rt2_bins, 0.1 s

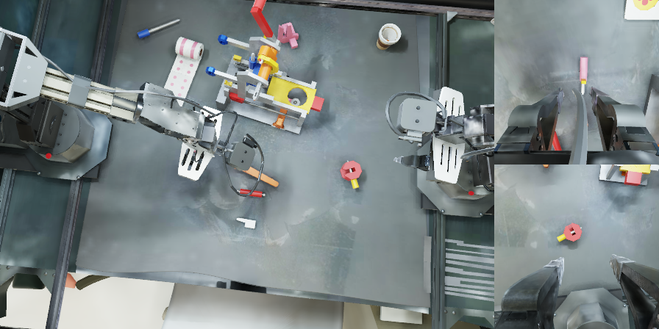R -5 -247 238, 4 41 -91, 100 -8 1, 49. L -16 140 63, 0 3 -100, 97 -24 -1, 31. Camera -196 22 919, 19 1 -98, 9 -100 1

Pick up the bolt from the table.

0 126 125 128 126 128 129 41 128 127 126 128 128 127 126
